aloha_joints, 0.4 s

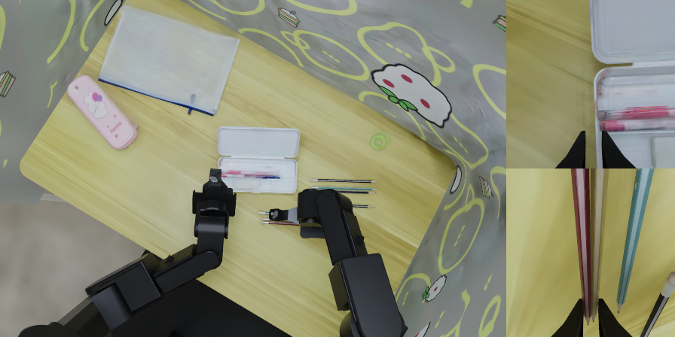R joints -69 9 98 -49 -49 72 68, 471 -103 24, -6 -30 -95, 87 46 -20, 11. L joints 9 -2 -30 92 -13 57 -68, 426 168 23, 59 36 -73, 47 -88 -5, 12. Camera 395 41 1278, 9 5 -99, 53 -85 0
[0.160, -0.040, -0.519, 1.608, -0.225, 0.989, -1.185, 0.12, -1.198, 0.153, 1.702, -0.854, -0.862, 1.260, 1.189, 0.11]

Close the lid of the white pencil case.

[0.402, -0.093, -0.392, 1.550, -0.148, 0.874, -1.449, 0.17, -1.213, 0.143, 1.752, -0.852, -0.862, 1.241, 1.145, 0.25]
